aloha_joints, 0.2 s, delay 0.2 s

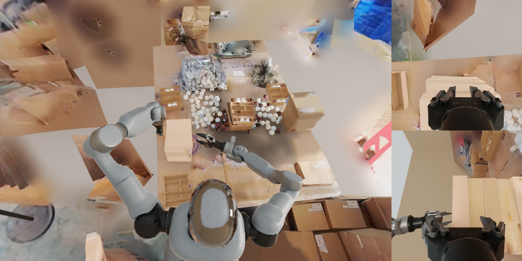R joints -15 55 -55 73 139 -27 -28, 555 71 208, 32 95 0, 0 0 -100, 87. L joints 116 54 -52 -88 121 -25 -44, 555 298 242, 16 2 -99, 98 13 16, 33. Camera -108 40 1422, 51 3 -86, 7 -100 0
[2.029, 0.948, -0.902, -1.541, 2.120, -0.438, -0.773, 0.32, -0.264, 0.967, -0.961, 1.280, 2.422, -0.467, -0.492, 0.86]

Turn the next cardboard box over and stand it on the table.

[2.038, 0.950, -0.906, -1.541, 2.117, -0.442, -0.764, 0.33, -0.258, 0.972, -0.970, 1.281, 2.424, -0.452, -0.487, 0.87]
